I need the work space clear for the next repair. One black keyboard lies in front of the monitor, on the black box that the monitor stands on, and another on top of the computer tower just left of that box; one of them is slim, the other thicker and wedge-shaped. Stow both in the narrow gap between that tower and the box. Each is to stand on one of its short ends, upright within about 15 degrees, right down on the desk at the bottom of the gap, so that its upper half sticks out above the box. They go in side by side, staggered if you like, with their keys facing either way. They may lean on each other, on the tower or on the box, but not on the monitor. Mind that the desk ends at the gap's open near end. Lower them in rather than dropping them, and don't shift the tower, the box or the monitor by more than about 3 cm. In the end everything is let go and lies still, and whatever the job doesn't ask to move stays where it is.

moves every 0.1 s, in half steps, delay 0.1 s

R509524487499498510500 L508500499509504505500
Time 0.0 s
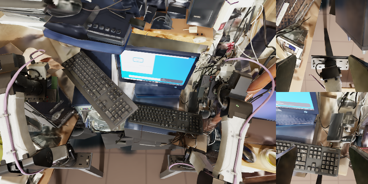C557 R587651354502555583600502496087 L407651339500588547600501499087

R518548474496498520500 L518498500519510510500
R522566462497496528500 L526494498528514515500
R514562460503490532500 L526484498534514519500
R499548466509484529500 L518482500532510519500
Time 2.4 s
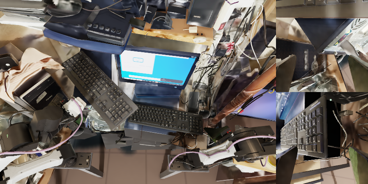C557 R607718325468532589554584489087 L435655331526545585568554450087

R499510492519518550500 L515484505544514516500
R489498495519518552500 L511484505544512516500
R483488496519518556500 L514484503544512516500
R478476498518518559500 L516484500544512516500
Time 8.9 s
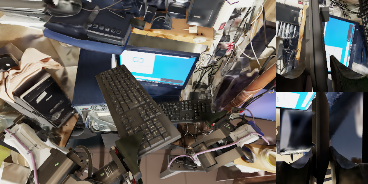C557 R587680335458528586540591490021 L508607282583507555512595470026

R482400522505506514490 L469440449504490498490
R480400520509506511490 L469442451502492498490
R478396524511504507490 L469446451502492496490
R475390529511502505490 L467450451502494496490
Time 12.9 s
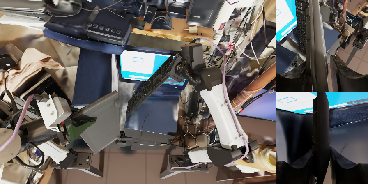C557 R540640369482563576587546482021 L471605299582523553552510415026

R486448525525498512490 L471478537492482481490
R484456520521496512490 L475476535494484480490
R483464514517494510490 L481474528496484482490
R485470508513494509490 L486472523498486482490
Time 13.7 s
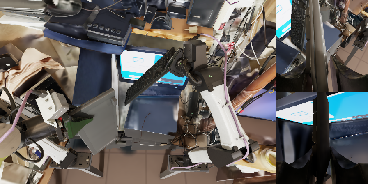C557 R539633373482553583585551487021 L469606302581524554554507416026

L490474519498486484490
L492480517501488490490
L495488511501492494490
L498494504
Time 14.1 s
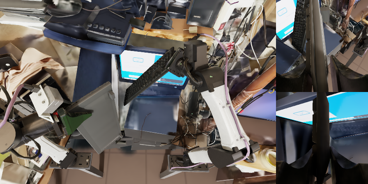C557 R539633373480552583585551488021 L467603304579519559559503420026

hold
hold
hold
hold
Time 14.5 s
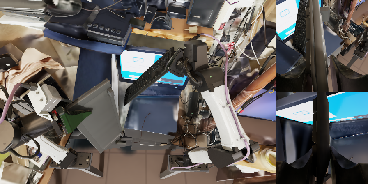C557 R539633373480552583585551488021 L467602305578518560561502421026

hold
R484508506500500496490
R469514511501498492490
R446524519503498486490
R434532528504500480490
R429544535501504474490
R431548537503508470490
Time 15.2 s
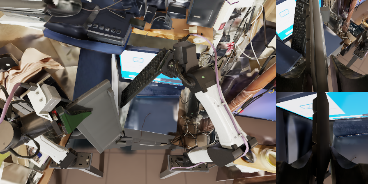C557 R528635372477552582588548494021 L467602305578518560561502420026

R461532532504512476490
R462526528505516473490
R460522524505518471490
R470518521505518473490
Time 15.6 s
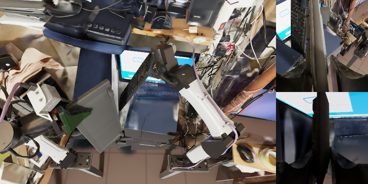C557 R517640375482554582592538495021 L467602305578518560561502420026

R465540513499516472490
R469558511495520466490
R481554510493520471490
R480570506493520469490
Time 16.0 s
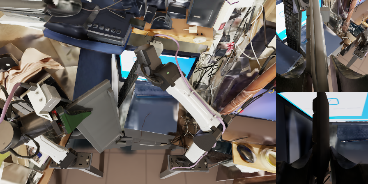C557 R507641377487553584595531495021 L467602304578518560561502420026

R484582502491522469490
R492570501493520473490
R494578501493520473490
R502580500496520474490
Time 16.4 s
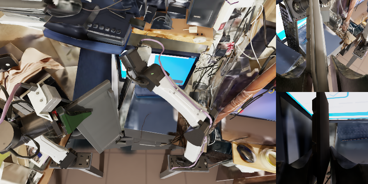C557 R500649378494555583597524491021 L467602304578518559560502420026

R506576499496518476490
R506584501496518476490
R507588505496516476490
R507586507498516476490
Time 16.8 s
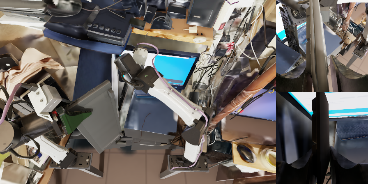C557 R498653377498555583597521488021 L467602304578518559560502420026

R507578507498514478490
R511566505500514478490
R515560505500514480490
R515560505500512480490
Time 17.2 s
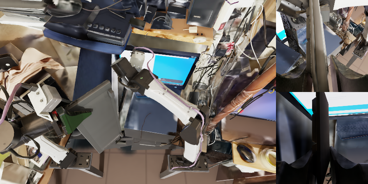C557 R496658378500555583597520487021 L467602304578518559560502420026

R515562505500512480490
R515562505500512480490
R514558503500512480490
R516552502500512480490
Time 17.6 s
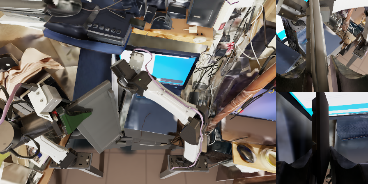C557 R496661378501555584597519486021 L467602304578518559560502420026

R518550502500512480490
R518548502500512480490
R518548502500512480490
R518546502500512480490
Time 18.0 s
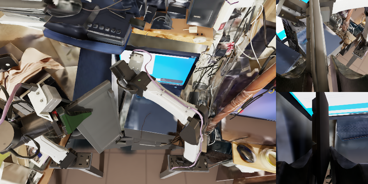C557 R495662378501555584597519486021 L467602304578518559560502420026

R518546502498512480490
R520540502498510480490
R522528500498508482490
R526510498501506486490
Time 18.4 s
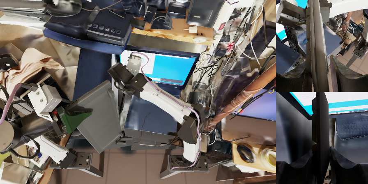C557 R495667378505555583597516484021 L467602304578518559560502420026

R524498500503506490490
R520496498501504492490
R514496497499502494490
R510498495
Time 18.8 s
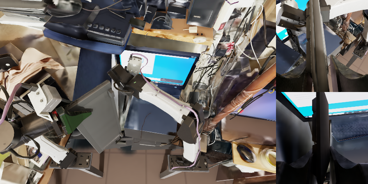C557 R497668379509554584597513481021 L467602304578518559560502420026

R507498493
R506498495
R504496496
R502494498
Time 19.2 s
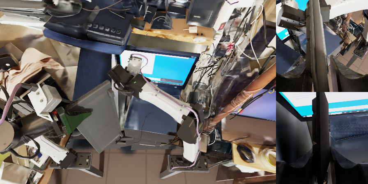C557 R497668379511554583597511480021 L467602304578518559560502420026

R500494500
R500492500
R498492500
R500492500
R498492500
R498492500
R500492500
R498492500
R500500500498498500490
R500508500494498499490
R498516500
R498526500
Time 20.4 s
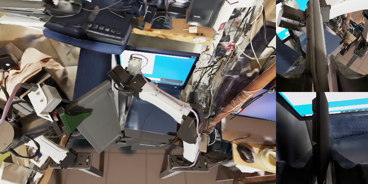C557 R498669378511555583598510480021 L467602304578518559560502420026

R496534500
R496540500
R496542500
R494538501
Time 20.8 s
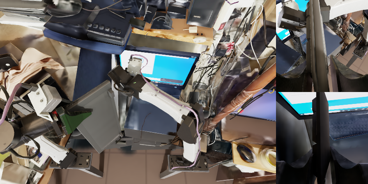C557 R498670378512555582598509480021 L467602304578518559560502420026

R498528502
R504524502
R504524502498500502520
R500524500498498502520
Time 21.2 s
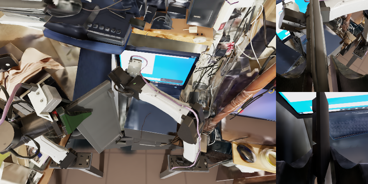C557 R498671378511555582598509481022 L467602304578518559560502420026

R498524500498498502518
R506538495491498495500
R507554491487498491500
R509560489485498487500
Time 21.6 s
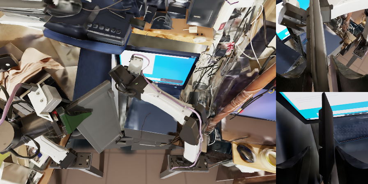C557 R497667379508551585597516481040 L467602304578518559560502420026

R507556491487498489500
R507520489489498493500
R507490487491496495500
R504456483492498497500
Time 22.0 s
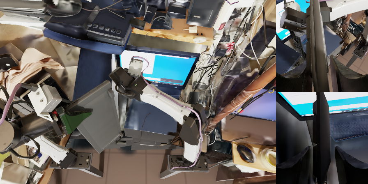C557 R498671378510554584597512480040 L467602304578518559560502420026

R500428484494498499500
R510414479494496499500
R523434472491494493500
R529466467487494487500
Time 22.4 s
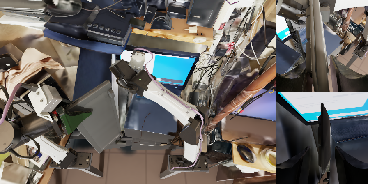C557 R499656377508552585597516481040 L467602304578518559560502420026

R545476462487488485500
R560470456491484487500
R570468455493480489500
R582466454495480490500 L507500505500494500490
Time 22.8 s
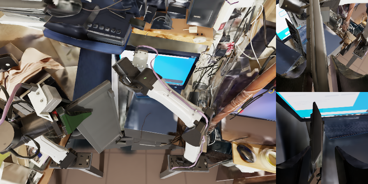C557 R505653373508554584598510484040 L467602304578518559560502420026

R582474458499478492500 L513500511500486500490
R565486466499476492500 L517500510500484500490
R559492470501474494500 L524498516498478498490
R556488475506472495500 L534498519498474498490
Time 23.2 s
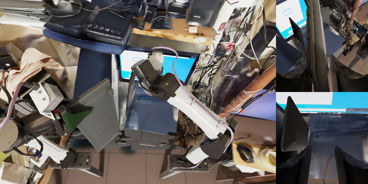C557 R520649366505555584599505491040 L467603306575519563564503423026

R552492475508474495500 L536496519498472496490
R554488473512472497500 L539494524495470492490
R552488475514472499500 L539492530495468488490
R548490477514474499500 L532486537495468486490
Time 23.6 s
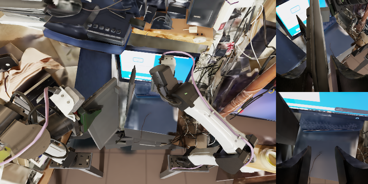C557 R533649361499553585600502500040 L474606308565521573573509433026

R546488477516472498500 L535486547495464486490
R544490478518470496500 L543490554497458486490
R525492486514474497500 L549494566497452486490
R500486496510480499500 L549498572499452488490
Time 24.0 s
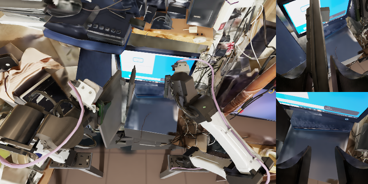C557 R545650356494548588600499507040 L481607315550523584585509447026

R478484506506482501500 L538496581501450488490
R477494508504486502500 L522494582503452488490
R481494508502490502500 L506488566505460489490
R483496508502492504500 L495488557507466491490
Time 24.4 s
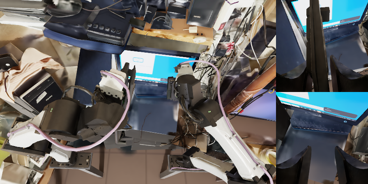C557 R545649355490545589599498512040 L490611326530524592594508467026

R487496507502494502500 L487488550508470495490
R490496505 L483490550508470499490
R494500505 L484488546508472499490
L483488534508478499490
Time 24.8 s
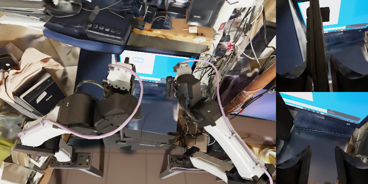C557 R543648356487544589599499515040 L492612333520524595597507477026

L479490528508482501490
L475488529508482501490
L477488530508480503490
L479490532508478503490
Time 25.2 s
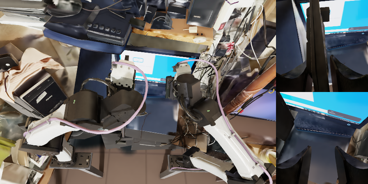C557 R543648356487544589599499515040 L493613335516523596598507481026

L483492532508480503490
L481492528508482503490
L476488522508484503490
L478488518508486501490
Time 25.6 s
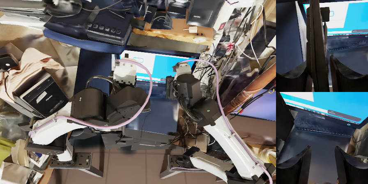C557 R543648356487544589599499515040 L493613338512523597599508486026

L479488516506488501490
L479488516506488503490
L479488514506488503490
L479488514506488501490
L479488512506490501490
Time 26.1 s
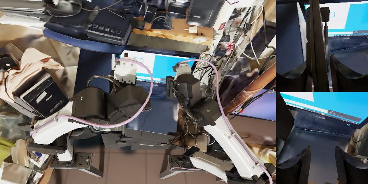C557 R543648356487544589599499515040 L493613339510522597599509487026

L483490508506492501490
L488492503504496502490
L488492503504496502490
L484498504504492502490
L478502504504490502490
L479502510504490502490
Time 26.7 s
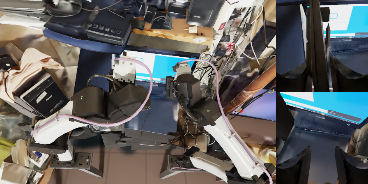C557 R543648356487544589599499515040 L492613339508522597599509490026

L481502514504490504490
L482502524504488504490
L483500532504488502490
L483504552506484499490
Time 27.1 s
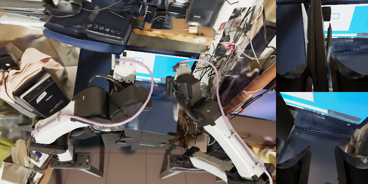C557 R543648356487544589599499515040 L492614340506521598599510492026

L481508570506482499490
L475514579506484497490
L474516583505486493490
L477526573505490489490
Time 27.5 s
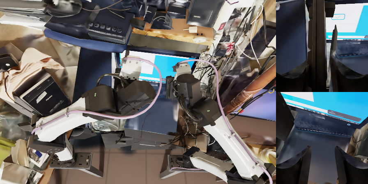C557 R543648356487544589599499515040 L493620348500521598599515497026

L478534562505492491490
L489514531507500491490
L505528514504508496490
L515546509502510496490
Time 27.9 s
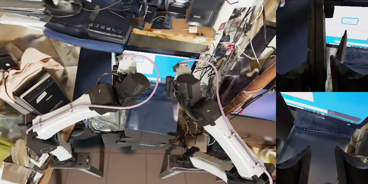C557 R543648356487544589599499515040 L488628359491519598599513507026

L513542507502510496490
L513550505502510496490
L510556503502512496490
L508540499501512494490
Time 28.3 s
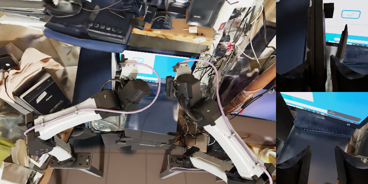C557 R543648356487544589599499515040 L489639360490518598599514507026

L508544499501510494490
L510552499502510496490
L510544499499510494490
L510548497500510496490
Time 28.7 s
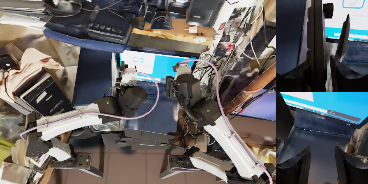C557 R543648356487544589599499515040 L489649360490518598599514507026

L510546497501510494490
L510550495502510496490
L510540495502510496490
L510528495502510496490
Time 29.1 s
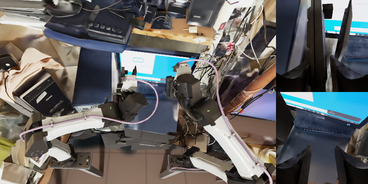C557 R543648356487544589599499515040 L489659360490517598599514507026

L510522495502510496490
L509518493502510496490
L510510495502510496490
L511508493500510496490
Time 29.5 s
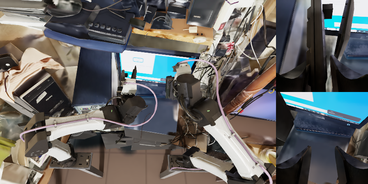C557 R543648356487544589599499515040 L489664360491517598599514507026

L511508493500510496490
L511514493500510496490
L511520493500510496490
L511522491498512496490
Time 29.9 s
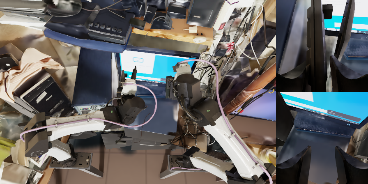C557 R543648356487544589599499515040 L488664361490515598599513508026

L513524491496512498490
L515524491496514498490
L515524491494514501490
L517524490494514501490
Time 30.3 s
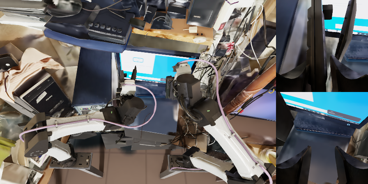C557 R543648356487544589599499515040 L488664361489514598599512509026

L517524490494514501490
L517524490494514501490
L515522491494514501490
L515522492492514503490
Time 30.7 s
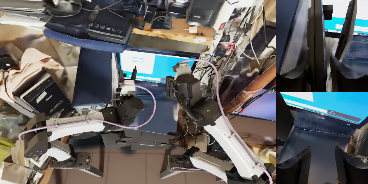C557 R543648356487544589599499515040 L487664360489513598599511510026

L518522494492514503490
L520522496492512503490
L518522496492512503490
L518520496492512503490
L509518511492512503490
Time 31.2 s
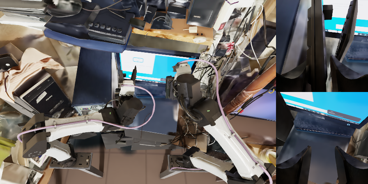C557 R543648356487544589599499515040 L487664360489513599599511509026

L501514528490510503490
L495510549486510501490
L492506561482510502490
L499508548484508502490
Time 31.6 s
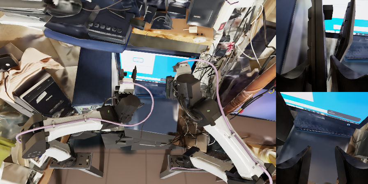C557 R543648356487544589599499515040 L487664364493516598599510505026

L504500538484508504490
L507494533484506506490
L506490524482504506490
L503488514482502504490
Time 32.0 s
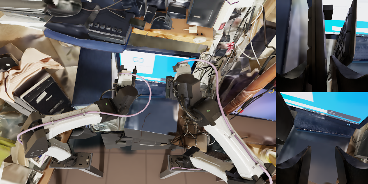C557 R543648356487544589599499515040 L487664370498524597600510500026

L500492500484500502490
L496494496484498502490
L494498497488496499490
L494502499490496501490
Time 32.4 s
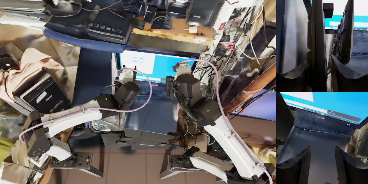C557 R543648356487544589599499515040 L488664369500532595599511496026

L494508503492494501490
L494512505494496501490
L494516505494496501490
L497520506494496503490
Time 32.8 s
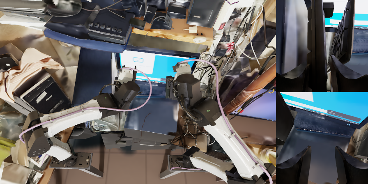C557 R543648356487544589599499515040 L487664369500533594599510497026

L497518506494496503490
L495518507496496502490
L495518507494496503490
L497518506494496503490
L497518506494496503490
L497518506496496502490
L497518506496496502490
L496518504496496502490
L496518504496496502490
L497516510494496503490
L496514517492496501490
L495512529488496501490
L495510535486498501490
L495510535486500501490
